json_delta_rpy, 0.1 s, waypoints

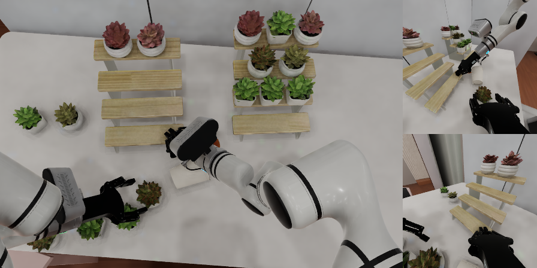R 432 55 56, 55 55 -63, 71 -70 0, 7. L 276 131 81, 33 -70 -64, -90 -43 1, 64. Camera 150 -3 850, 34 -2 -94, -1 -100 2

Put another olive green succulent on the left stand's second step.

{"right": {"position": {"x": -6.1, "y": -5.1, "z": -7.2}, "rotation": {"roll": -1.0, "pitch": 1.2, "yaw": -0.4}, "grip": 0.13}, "left": {"position": {"x": 5.0, "y": -12.0, "z": -10.0}, "rotation": {"roll": -0.1, "pitch": 0.1, "yaw": -0.2}}}
